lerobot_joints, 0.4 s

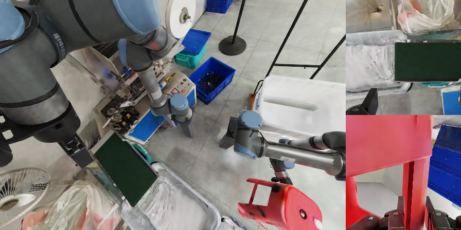R joints -176 -173 -106 -81 -26 -19, -337 -725 433, -86 -50 0, 48 -82 -31, 22. L joints 114 -77 -57 -116 67 39, -423 288 1360, -43 23 -87, 35 94 7, 87. Camera -344 -23 1658, 29 30 -91, 35 -92 -19
{"right_j1.pos": -176.1, "right_j2.pos": -173.4, "right_j3.pos": -105.9, "right_j4.pos": -80.5, "right_j5.pos": -26.1, "right_j6.pos": -19.4, "right_grip.pos": 25, "left_j1.pos": 114.4, "left_j2.pos": -77.3, "left_j3.pos": -57.4, "left_j4.pos": -116.0, "left_j5.pos": 67.3, "left_j6.pos": 38.9, "left_grip.pos": 99}

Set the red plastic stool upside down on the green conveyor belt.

{"right_j1.pos": -177.2, "right_j2.pos": -164.1, "right_j3.pos": -113.7, "right_j4.pos": -82.0, "right_j5.pos": -24.1, "right_j6.pos": -38.0, "right_grip.pos": 0, "left_j1.pos": 114.4, "left_j2.pos": -77.3, "left_j3.pos": -57.4, "left_j4.pos": -116.0, "left_j5.pos": 67.3, "left_j6.pos": 38.9, "left_grip.pos": 99}
